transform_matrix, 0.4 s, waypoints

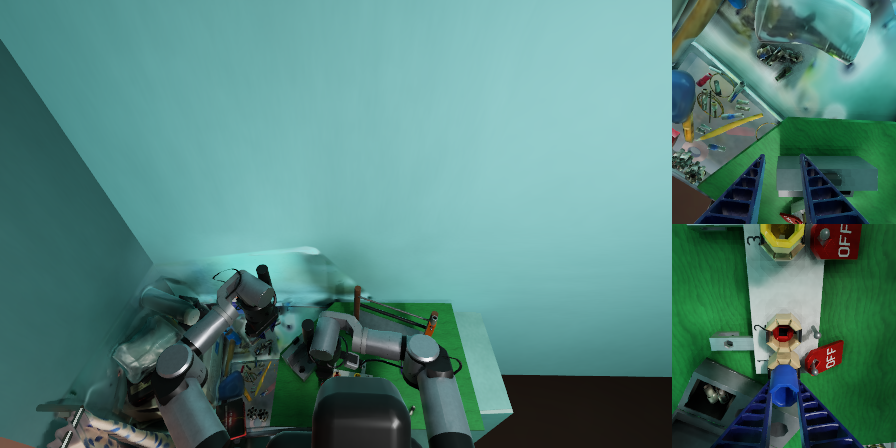R 348 65 135, 0 -2 -100, -99 12 -1, 22. L 449 270 209, 2 3 -100, 78 -62 0, 32. Camera -65 0 1267, 71 3 -71, 2 -100 -2
right matrix: -0.118 -0.993 0.005 0.348 -0.993 0.118 -0.023 0.065 0.023 -0.008 -1.000 0.135; gripper: 0.022
left matrix: 0.623 0.782 0.023 0.449 0.782 -0.623 0.027 0.270 0.035 0.001 -0.999 0.209; gripper: 0.032

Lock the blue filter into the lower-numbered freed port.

right matrix: -0.828 -0.561 -0.013 0.348 -0.561 0.828 -0.010 0.064 0.016 -0.001 -1.000 0.134; gripper: 0.000
left matrix: 0.623 0.782 0.023 0.449 0.781 -0.624 0.026 0.270 0.034 0.002 -0.999 0.209
